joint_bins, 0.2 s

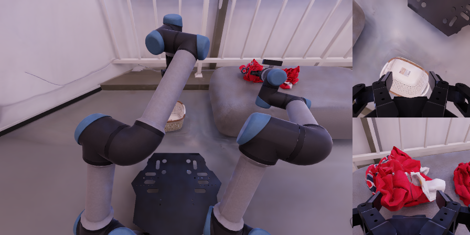R joints -207 -59 77 -170 -79 -5, 841 -482 467, 86 -23 -45, -26 -96 0, 85. L joints -207 -60 35 -65 -90 118, 656 64 530, 0 0 -100, -57 82 0, 59. Camera -42 44 1002, 69 1 -73, 1 -100 -1

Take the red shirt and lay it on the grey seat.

127 124 132 128 128 128 255 128 128 128 128 128 128 178
